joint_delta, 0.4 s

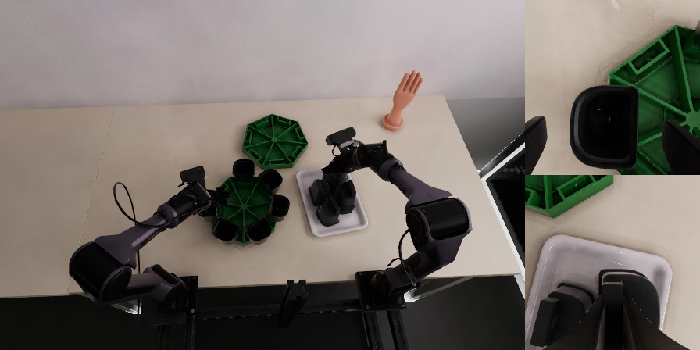R joints 14 96 -57 8 33 -16, 365 -202 143, 42 17 -89, 39 -92 1, 11. L joints -37 74 -41 26 48 -62, 246 222 129, 39 8 -92, 22 -98 0, 90. Camera -178 41 1010, 50 0 -86, -1 -100 -1

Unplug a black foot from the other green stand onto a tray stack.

R499516510514485495489 L500500500500500500501
